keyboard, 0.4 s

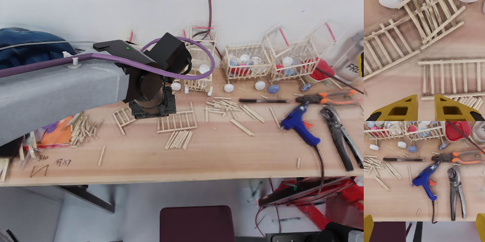R 354 248 236, -2 89 46, 100 0 3, 93. L -56 462 281, 1 94 33, 99 -4 9, 11. Camera 544, 2 88 47, 100 -2 0

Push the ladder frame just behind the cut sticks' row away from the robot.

L> d20 f26 w6 x1
